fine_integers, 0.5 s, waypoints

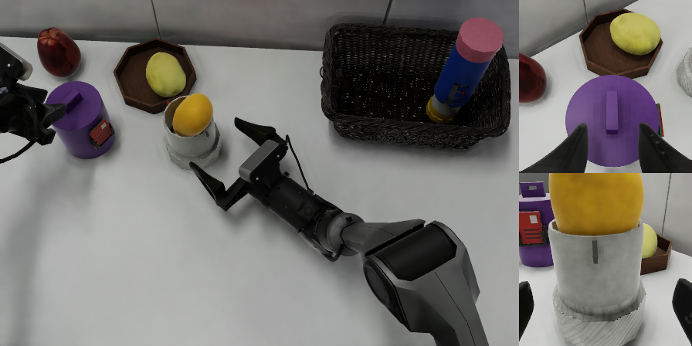R 455 81 66, 59 80 -5, 80 -60 0, 99. L 465 326 152, 59 -39 -71, -55 -83 0, 33. Camera 16 -16 951, 41 3 -91, 7 -100 0
45542,8067,6630,-17142,-8592,-16193,9851,46474,32583,15236,25984,-7866,10756,3286

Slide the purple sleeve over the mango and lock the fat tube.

45293,8123,3997,-17717,-9024,-15574,9980,46469,32575,15236,25986,-7842,10750,3184
